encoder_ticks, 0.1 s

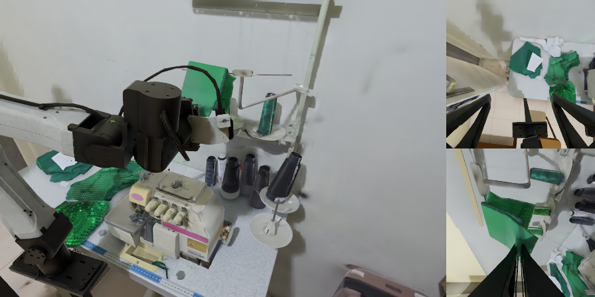R joints -77 76 62 5 -79 74, 234 -487 461, 100 4 -3, -3 -13 -99, 8. L joints 12 76 99 -84 5 12, 273 261 416, 49 1 -87, -1 -100 -2, 98. Camera -202 -670 678, 80 21 -56, 28 -96 4
1175,2914,2757,2105,1153,2887,8,2182,2914,3173,1094,2106,2179,98

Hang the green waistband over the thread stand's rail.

1180,2913,2755,2101,1159,2876,0,2182,2914,3173,1094,2106,2179,98
